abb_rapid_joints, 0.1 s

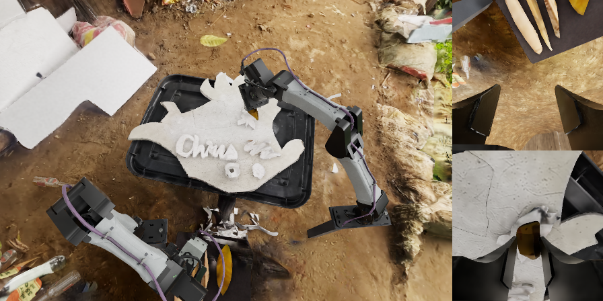R joints 41 142 135 -52 9 16, 447 -38 94, 49 21 -84, 38 -92 -1, 36. L joints -132 82 39 -47 -5 -94, -152 264 17, 7 -5 -100, -62 -79 0, 86. Camera -137 146 910, 43 -8 -90, -8 -100 5
T_ROB_R: MoveAbsJ [40.8,141.8,134.9,-51.8,9.5,15.9], vmax, fine, tool0;
T_ROB_R: g_MoveTo 35.8;
T_ROB_L: MoveAbsJ [-132.2,82.0,38.6,-47.0,-4.8,-94.2], vmax, fine, tool0;
T_ROB_L: g_MoveTo 86.3;

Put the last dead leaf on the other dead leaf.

T_ROB_R: MoveAbsJ [40.7,138.9,135.2,-51.7,9.2,15.9], vmax, fine, tool0;
T_ROB_R: g_MoveTo 34.2;
T_ROB_L: g_MoveTo 86.7;
